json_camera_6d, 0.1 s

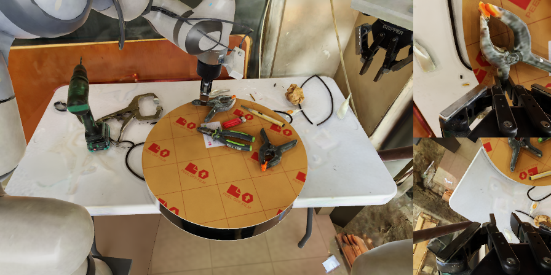R 371 -146 595, 1 67 74, -61 -59 53, 31. L -8 -125 902, -12 66 75, -11 74 -67, 15. Camera 694, -1 -66 -75
{"right": {"position": [0.371, -0.146, 0.595], "rotation": [-0.792, 0.459, -0.403, -0.611, -0.585, 0.533], "gripper": 0.031}, "left": {"position": [-0.008, -0.125, 0.902], "rotation": [0.986, 0.166, 0.017, -0.113, 0.737, -0.666], "gripper": 0.015}}

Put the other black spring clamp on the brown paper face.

{"right": {"position": [0.371, -0.146, 0.595], "rotation": [-0.792, 0.460, -0.403, -0.611, -0.584, 0.534], "gripper": 0.030}, "left": {"position": [-0.010, -0.122, 0.897], "rotation": [0.987, 0.160, 0.032, -0.099, 0.743, -0.662], "gripper": 0.000}}
